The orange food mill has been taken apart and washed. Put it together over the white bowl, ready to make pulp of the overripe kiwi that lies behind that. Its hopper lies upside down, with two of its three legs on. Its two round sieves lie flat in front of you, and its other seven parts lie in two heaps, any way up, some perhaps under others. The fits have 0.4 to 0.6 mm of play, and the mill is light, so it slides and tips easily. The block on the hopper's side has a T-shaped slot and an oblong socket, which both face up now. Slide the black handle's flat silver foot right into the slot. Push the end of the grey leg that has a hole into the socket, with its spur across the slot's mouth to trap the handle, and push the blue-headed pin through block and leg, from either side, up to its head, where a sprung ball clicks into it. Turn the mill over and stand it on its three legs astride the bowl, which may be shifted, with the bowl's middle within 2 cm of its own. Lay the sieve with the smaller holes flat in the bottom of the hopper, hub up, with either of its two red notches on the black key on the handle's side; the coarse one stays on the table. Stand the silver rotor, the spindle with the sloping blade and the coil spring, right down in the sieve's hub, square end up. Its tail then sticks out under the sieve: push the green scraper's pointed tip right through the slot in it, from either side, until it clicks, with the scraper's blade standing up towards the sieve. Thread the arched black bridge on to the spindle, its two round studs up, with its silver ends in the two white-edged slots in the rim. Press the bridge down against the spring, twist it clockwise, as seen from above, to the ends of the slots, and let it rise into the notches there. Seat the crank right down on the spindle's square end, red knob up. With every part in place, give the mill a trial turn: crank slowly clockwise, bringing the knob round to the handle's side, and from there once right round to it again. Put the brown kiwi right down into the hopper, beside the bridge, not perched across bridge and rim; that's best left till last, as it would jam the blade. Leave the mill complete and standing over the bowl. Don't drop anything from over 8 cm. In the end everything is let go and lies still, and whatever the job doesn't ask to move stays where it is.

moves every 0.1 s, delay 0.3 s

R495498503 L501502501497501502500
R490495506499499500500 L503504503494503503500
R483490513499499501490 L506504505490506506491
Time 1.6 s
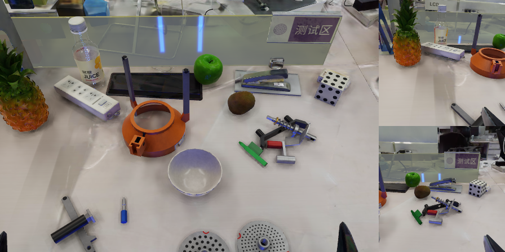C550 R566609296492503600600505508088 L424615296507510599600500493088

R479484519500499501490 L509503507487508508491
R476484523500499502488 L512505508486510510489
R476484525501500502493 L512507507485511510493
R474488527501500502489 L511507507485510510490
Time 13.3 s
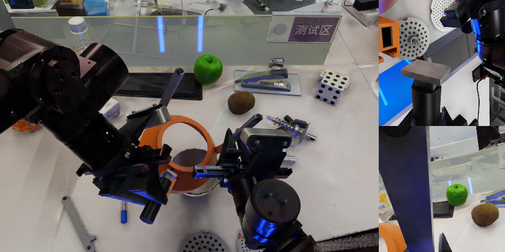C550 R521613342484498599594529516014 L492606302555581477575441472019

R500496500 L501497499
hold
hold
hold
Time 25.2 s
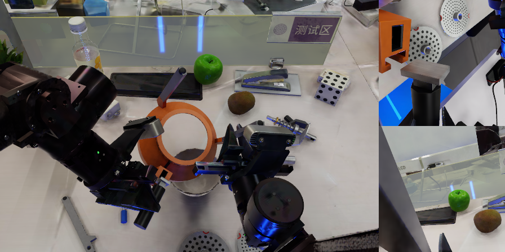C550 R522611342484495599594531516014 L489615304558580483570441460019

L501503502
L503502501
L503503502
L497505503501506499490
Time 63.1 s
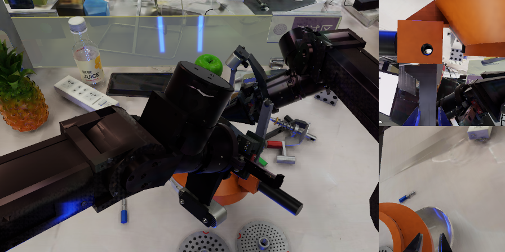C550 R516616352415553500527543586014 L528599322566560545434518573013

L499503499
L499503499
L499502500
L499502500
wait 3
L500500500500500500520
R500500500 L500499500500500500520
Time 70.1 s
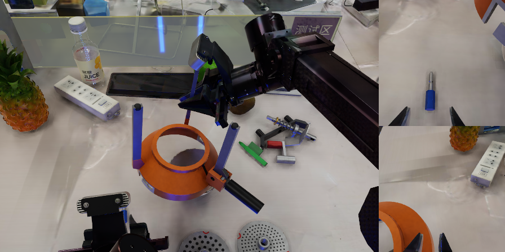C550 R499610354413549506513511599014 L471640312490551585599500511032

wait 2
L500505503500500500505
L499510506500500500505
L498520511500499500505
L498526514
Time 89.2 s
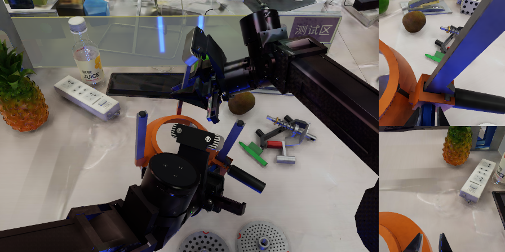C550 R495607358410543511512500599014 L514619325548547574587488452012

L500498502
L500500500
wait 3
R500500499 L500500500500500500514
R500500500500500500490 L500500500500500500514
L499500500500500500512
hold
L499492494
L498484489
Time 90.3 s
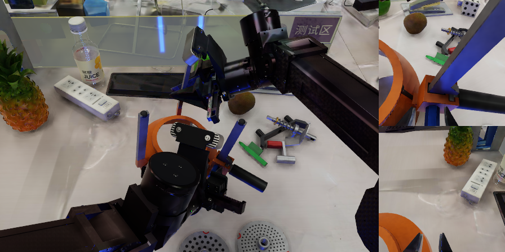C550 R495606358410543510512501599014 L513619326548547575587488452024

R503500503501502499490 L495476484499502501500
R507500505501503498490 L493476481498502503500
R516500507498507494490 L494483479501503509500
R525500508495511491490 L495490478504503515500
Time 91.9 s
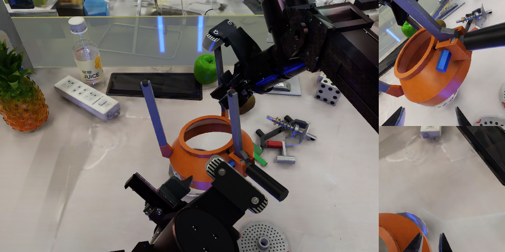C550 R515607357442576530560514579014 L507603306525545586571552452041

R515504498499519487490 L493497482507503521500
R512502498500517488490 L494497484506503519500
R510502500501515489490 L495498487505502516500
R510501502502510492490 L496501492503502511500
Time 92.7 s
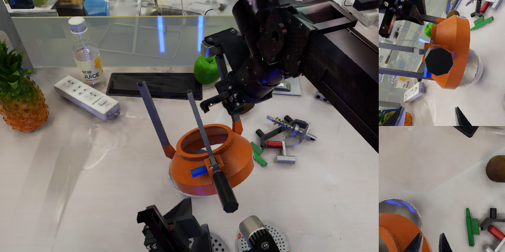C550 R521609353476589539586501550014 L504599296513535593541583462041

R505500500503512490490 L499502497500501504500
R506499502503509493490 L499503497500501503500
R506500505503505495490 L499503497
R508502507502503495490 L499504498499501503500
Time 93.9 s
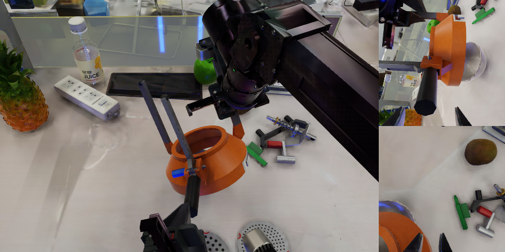C550 R521608351496589545594488533014 L503599294511534593534587464041

hold
hold
hold
hold
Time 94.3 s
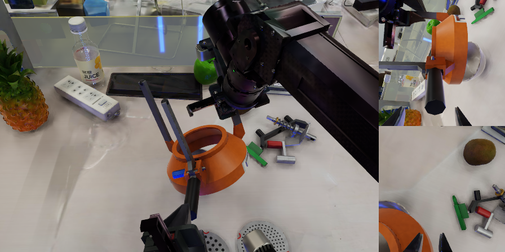C550 R522609351497589545594487533014 L503599294511535593534587464041

hold
hold
hold
hold
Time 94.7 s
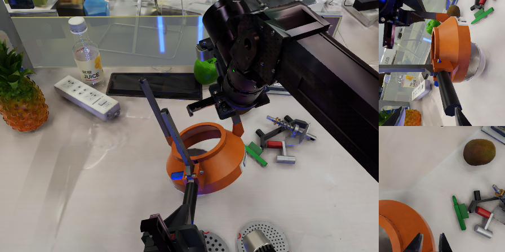C550 R522609351497589545594487533014 L503599294511535593534587463041

L498501506
L496503511501500501500
L497504517
L499504520
L502504520
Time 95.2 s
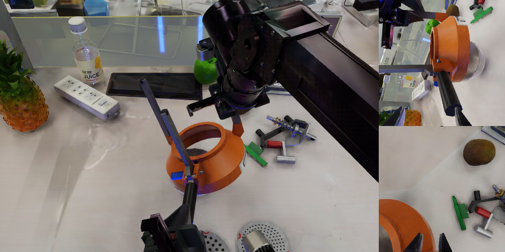C550 R522609351497589545594487533014 L503600295511535593533587463041

L503506518
L504506517
L504506517
L504505515
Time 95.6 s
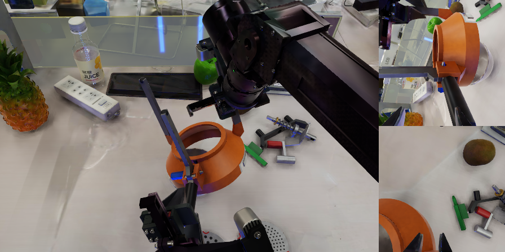C550 R522609351497589545594487533014 L502602302511534593533587464041

L504504514
L503501509
L503499505
L503498502501500499460
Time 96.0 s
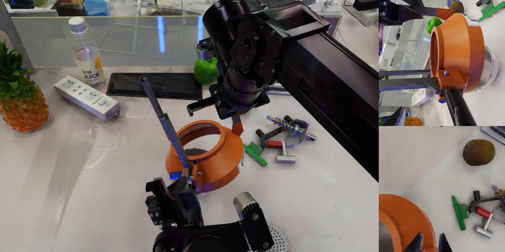C550 R522609351497589545594487533014 L503605307511535593532587464041

L503498502501500499460
L502498502501500499472
L501498501501500499492
L501498501
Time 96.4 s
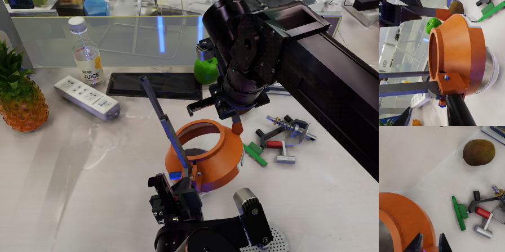C550 R522609351497589545594487533014 L503605309511535593532588464018

hold
hold
hold
hold
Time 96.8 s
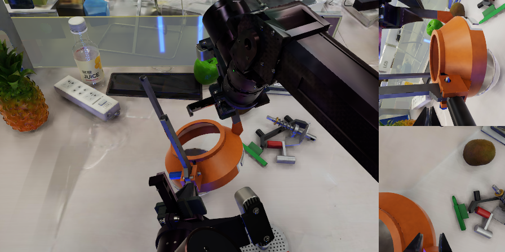C550 R522609351497589545594487533014 L503605309511534593532588464000

R500500500500500500514
R500500500500500500509
R500500500500500500507
hold
hold
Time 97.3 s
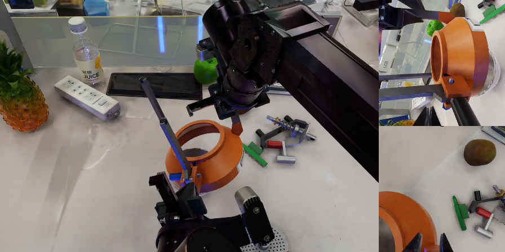C550 R521608351496589545594488533019 L503605309511534593532588464000

hold
R502501500
hold
R501497495
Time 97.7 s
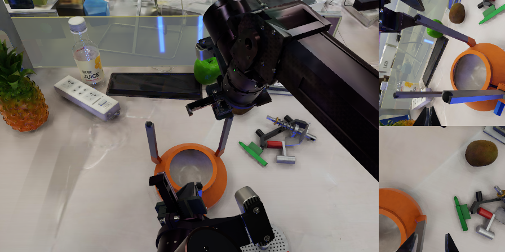C550 R521608351495589545594488533023 L503605309511534593532588464000

R501492491
R502484482 L495498502500501499500
R503479476 L490496504499503497500
R515486478498503500500 L480492509499507493500
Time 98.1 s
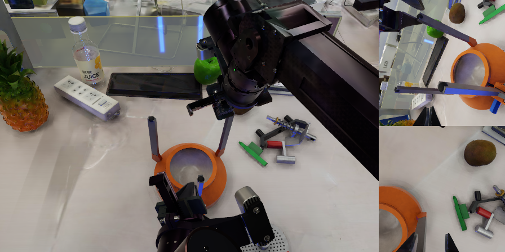C550 R522607351496589545594488533023 L503605309511534593532588464000

R527497482497505500500 L473488512498511490500
R527504488497505500500 L478489510499510491500
R526508490498506502505 L484490507499511492500
R527512490498506503505 L486494506498512492500
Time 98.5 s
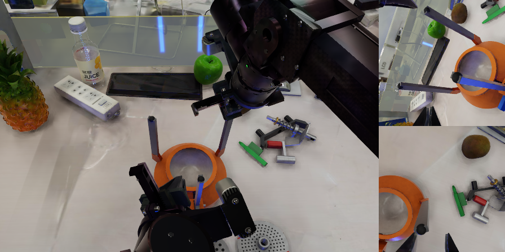C550 R525601343496589545594488531023 L497603312517534592536585462000

R532515489498507503500 L482492508499511491500
R521510494499505502500 L491495504499508494500
R517511492499506503500 L493496503499509494500
R520516487498508503500 L491495504499510493500
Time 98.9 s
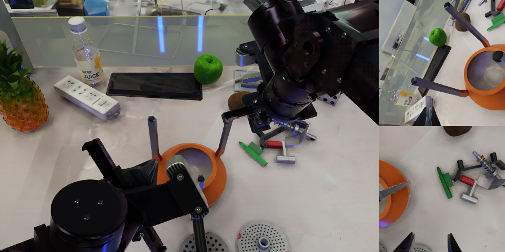C550 R537604338499591542597490523027 L489599316531533589541580456000

R528519484497510503500 L487493506499511491500
R518512491499507503500 L494495502499508494500
R513514488499507503507 L496496501499510493500
R512520482498510503507 L495496502498511492500
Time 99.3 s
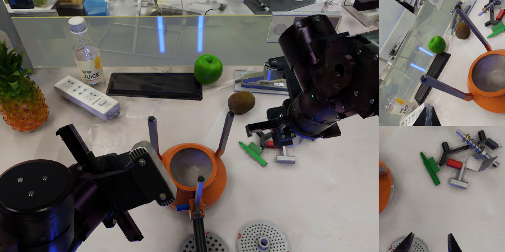C550 R546609334501592540599492514027 L483596319541531586543576452000

R516525477497513503500 L491495504499511490500
R508526476498514503500 L494495503499512489500
R500526475499514503500 L496495502498513489500
R494526474499514503500 L497494502498513489500
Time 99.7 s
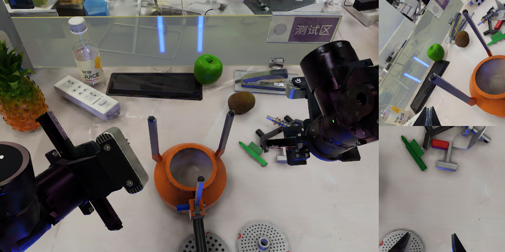C550 R553615327503593537600495503034 L479595322551528581545572447000

R488524475499513503500 L499497501498513489500
R483523476499513502500 L501497500498513489500
R480523476499513502500 L502498499498513489500
R488516485499509501500 L503499498499510493500
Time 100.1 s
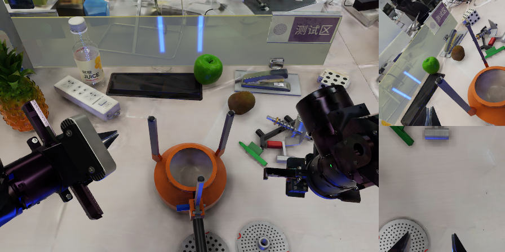C550 R553624317506594535599498486034 L475593324564522573547565440000

R485513487500508501500 L504499498499509493500
R481513486500508500500 L505499498498510492500
R479516483499508500500 L504500498498510492500
R485514486499508500500 L504499498499509493500
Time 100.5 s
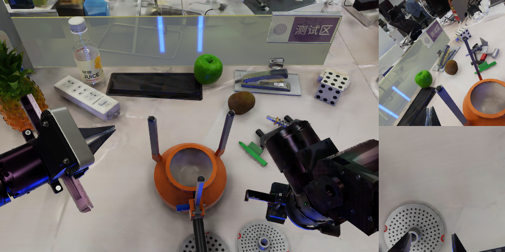C550 R546631309509594533597500474034 L475592326575515565546559433000

R492510491499506499500 L504499497499506495500
R493508493499504499500 L505500497498506494500
R493508494499503499500 L506501497496507493500
R492508493 L506502497496507493500
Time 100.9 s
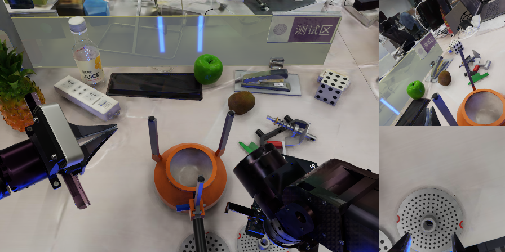C550 R539635304510594532594502466034 L476592326581510558545554428000

R494507494499502499500 L505501496496507493500
R495506495 L505500497497506494500
R497506496 L504501497497505495500
R500505498 L503501497482503488500
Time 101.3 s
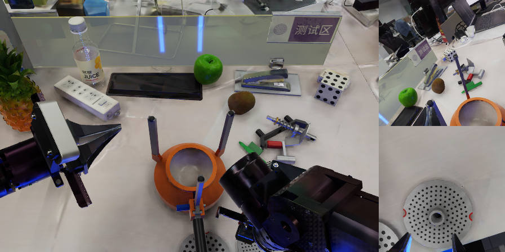C550 R535636302510594532593502463034 L477592326585505552544548424000

R502504499 L502500497467502480500
R502503499 L501501497455501474500
R502504498 L501501497449501471500
R502504498 L501502497446501470500
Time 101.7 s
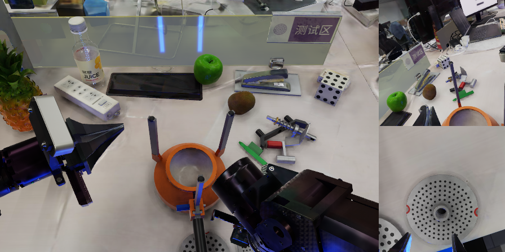C550 R534637302510594532593502462034 L478592326587502549546532417000

R502503498 L501502497446501469500
R501501499 L501502498446501469500
L500501498446501469500
L500502497446501469500
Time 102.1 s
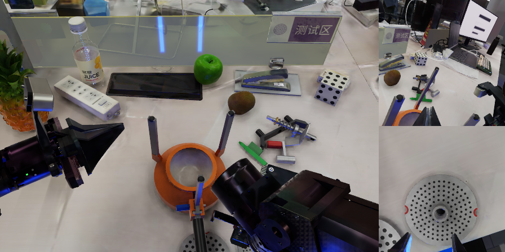C550 R534638301511594531593501462034 L479591326587501549546463419000

L501501497446501469500
L504502496459503476500
L506503494472504483500
L506502494484504490500
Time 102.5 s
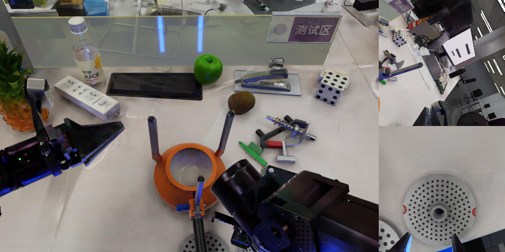C550 R534638301512594531593501462034 L478591326587501549521409464000

L504501495492503495500
L503501496497502498500
L502501496
L502502497
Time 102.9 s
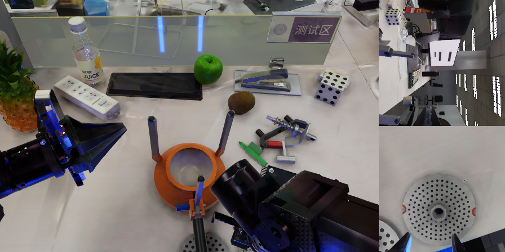C550 R534638301512594531593501462034 L479592326588500548502400496000

L502502497
L501502497
L501501498
hold
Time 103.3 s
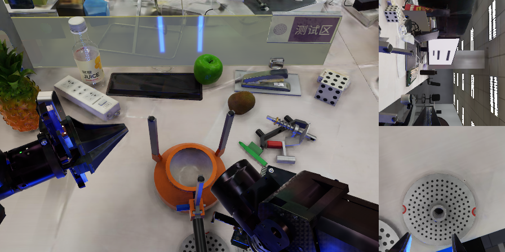C550 R534638301512594531593501462034 L480592326588499547501400497000

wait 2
R501499500503498500500 L500500500493500496500
R502498500506496500500 L500500500485500492500
R502496502511491501505 L500500500468500483500
R501495506515488501505 L500501500454500475500
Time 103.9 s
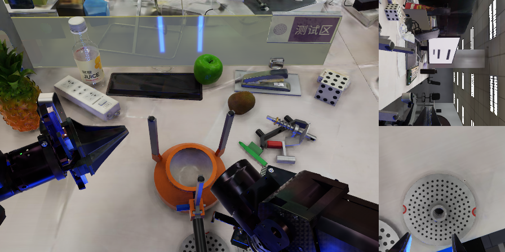C550 R534638301512594531593501462034 L480592325588500547500400499000

R500494510518486501500 L500501500447500471500
R499494512519486501500 L500500500446501471500
R498492514519485501500 L499500501450501474514
R497492516519485502500 L499500501455500476512
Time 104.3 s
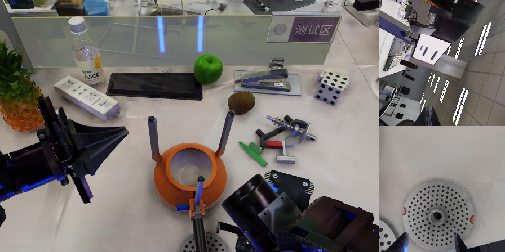C550 R536637301508589544596506472038 L480592325588499547479410539000

R497492516517487502500 L490511496467499486540
R495492515514488501500 L480520491477498496540
R494492513513489501500 L474527488482498502532
R495494509509492501500 L482520490488499502513
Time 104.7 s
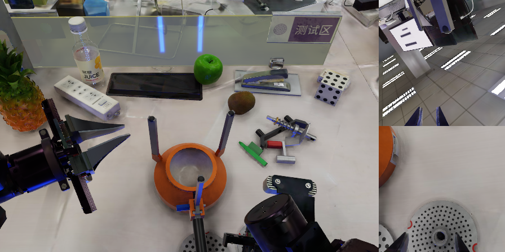C550 R536636305497578563599511490038 L480593325588500547458455579017

R494494512511490502506 L486518491489500502500
R493493517515487502506 L486517491488500502500
R491491522519485502500 L490513493491500502500
R489488525520484503500 L496508496495500501500
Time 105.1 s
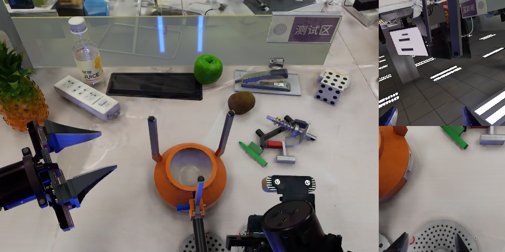C550 R535635309490569572599512503039 L472600321587509548456472585055

R488487526520483503500 L500503498
R487486527521483502500 L500502499
R486485528521483502500 L499502499
R486484528521483502500 L499502499
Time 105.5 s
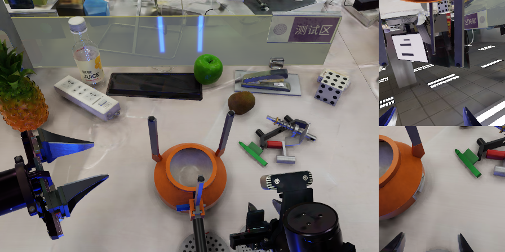C550 R534634316477554581597511520044 L469603319587514547456479587055

R486483528521484502500
R487483525519486502500
R489484520516488502500
R491487516513490501500
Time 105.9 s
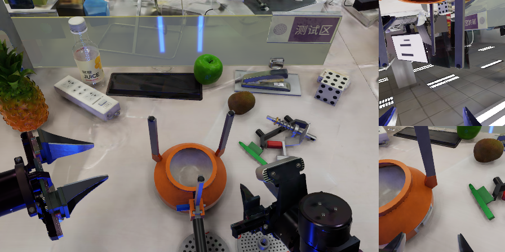C550 R531633327461536585592507539044 L469603319587515547456479587055

R492489512511492501500
R493491509509493501500
R494491507508494500500
R495492506507495500500
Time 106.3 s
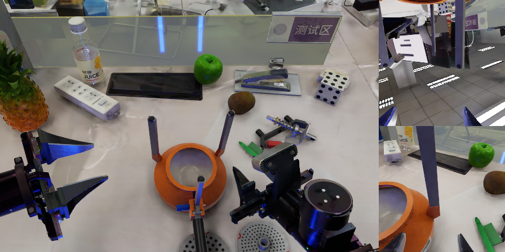C550 R528631335451522584586501550044 L469604319587515547456479587055

R495493506507495500500
R496494504506496501500
R497493503505496501500
R497493503505496500500
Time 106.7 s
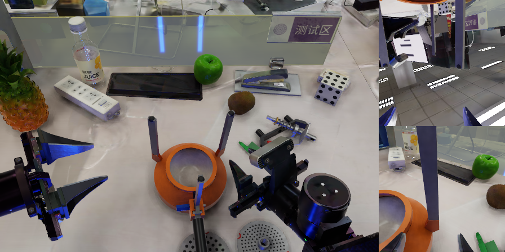C550 R526630338447517583584498554044 L469604319587515547456479587055

R497494502504497500500
R498495500503498500500
R498495499503498500500
R498495498503498500500
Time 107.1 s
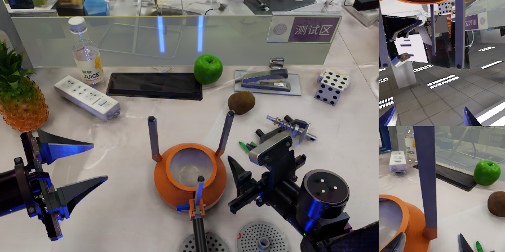C550 R526629340445514582583497556044 L469604319587515547456479587055

R498495498503498500500
R498495498502498500500
R499497499
hold
hold
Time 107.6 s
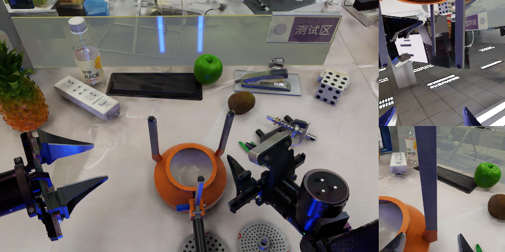C550 R525629340444513582582496557044 L469604319587515547456479587055

hold
hold
hold
hold
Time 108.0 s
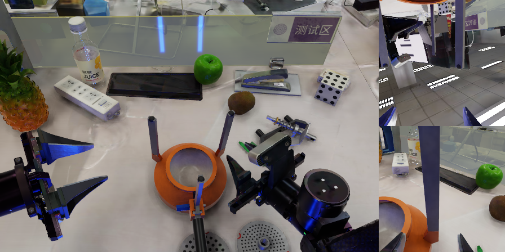C550 R525628340443513581582496558044 L469604319587515547456479587055

hold
R495501504
R490501508
R485503515498499500500
R483505520
R485506521
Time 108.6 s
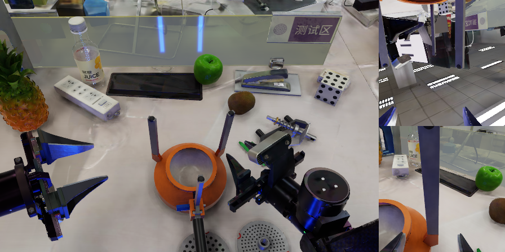C550 R524627341443512581581495558044 L469604319587515547456479587055

R486508518
R491507513
R494506509
R497504505499501500460
